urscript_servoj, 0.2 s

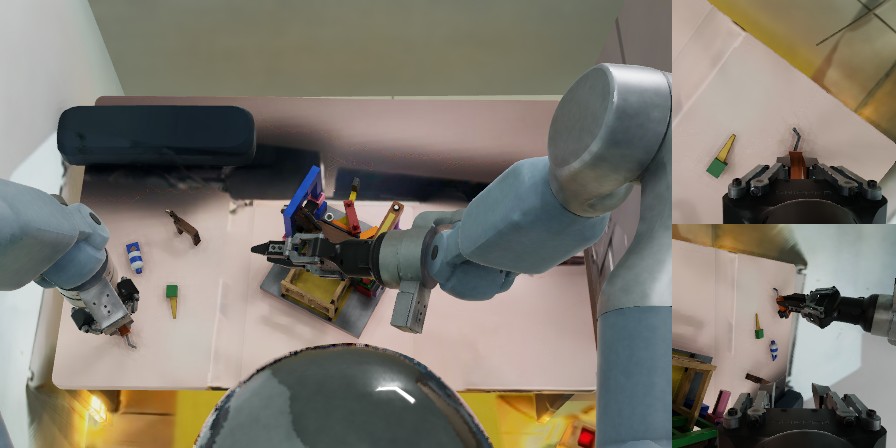R joints 37 77 -135 91 1 -7 49, 477 49 154, 32 84 -43, -1 46 89, 41. L joints -42 -70 138 -83 -12 -13 17, 442 273 19, 0 -1 -100, -49 87 -1, 14. Camera 5 8 1215, 43 -5 -90, -11 -99 0
servoj([0.6534, 1.3390, -2.3531, 1.5913, 0.0241, -0.1226, 0.8519]) # right
rq_move(155) # right
servoj([-0.7411, -1.2249, 2.4117, -1.4481, -0.2056, -0.2234, 0.2955]) # left
rq_move(219) # left

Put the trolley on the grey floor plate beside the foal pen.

rq_move(157) # right
servoj([-0.8288, -1.2170, 2.4184, -1.5137, -0.1636, -0.2527, 0.2914]) # left
rq_move(255) # left
